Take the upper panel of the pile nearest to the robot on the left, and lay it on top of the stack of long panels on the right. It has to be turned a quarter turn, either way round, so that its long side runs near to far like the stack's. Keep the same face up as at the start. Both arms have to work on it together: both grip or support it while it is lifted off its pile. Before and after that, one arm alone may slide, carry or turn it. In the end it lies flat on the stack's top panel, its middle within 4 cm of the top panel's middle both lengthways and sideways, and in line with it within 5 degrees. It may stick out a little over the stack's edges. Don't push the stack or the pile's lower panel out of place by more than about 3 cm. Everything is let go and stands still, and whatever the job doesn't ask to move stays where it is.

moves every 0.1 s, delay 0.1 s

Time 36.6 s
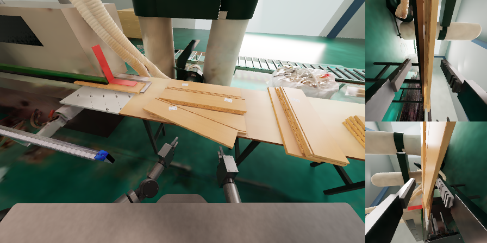C548 R548634324502517598499599483033e587621201 L492651350547501588500400501046e421629235 E500548

B516513511
B516513511
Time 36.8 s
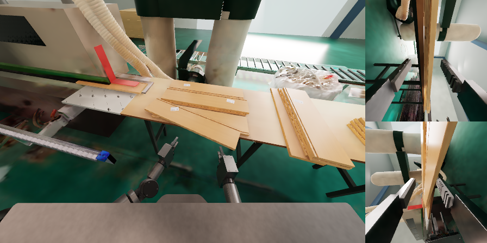C548 R548634324502517598499599483033e587621201 L492651350547501588500400501046e421629235 E500548

B516513511
B516513511
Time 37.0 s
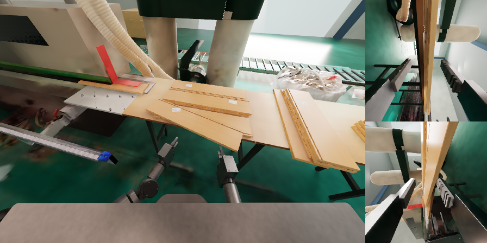C548 R548634324502517598499599483033e587621201 L492651350547501588500400501046e421629235 E500548

B517513511
B517513511
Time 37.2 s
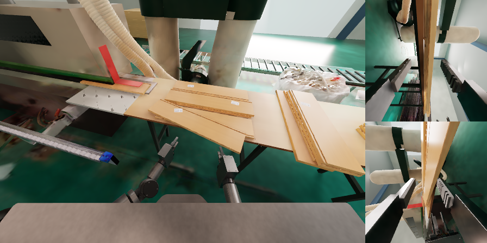C548 R548634324502517598499599483033e587621201 L492651350547501588500400501046e421629235 E500548

B517513512
B517513511
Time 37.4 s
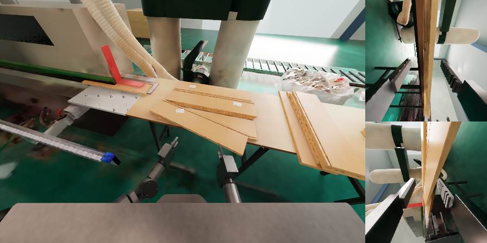C548 R548634324502517598499599483033e587621201 L492651350547501588500400501046e421629235 E500548

B516513511
B516513511
